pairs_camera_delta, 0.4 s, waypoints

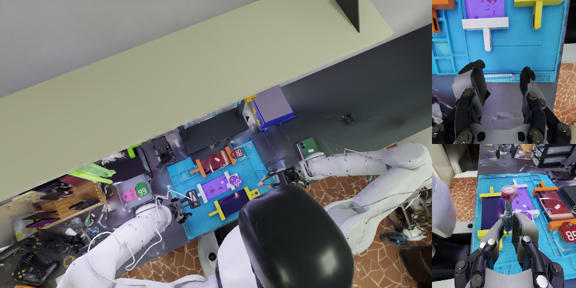R 192 168 1079, -94 32 14, -28 -93 23, 12. L -125 272 1088, 40 5 91, 40 89 -22, 46. Camera 1228, 0 -27 -96

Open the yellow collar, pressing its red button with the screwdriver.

R: position x=+5 y=+34 z=+19 rotation rx=-2.6 ry=-1.0 rz=+7.9 grip=-12 | L: position x=+73 y=+45 z=+32 rotation rx=+1.8 ry=+7.3 rz=-2.8 grip=-9
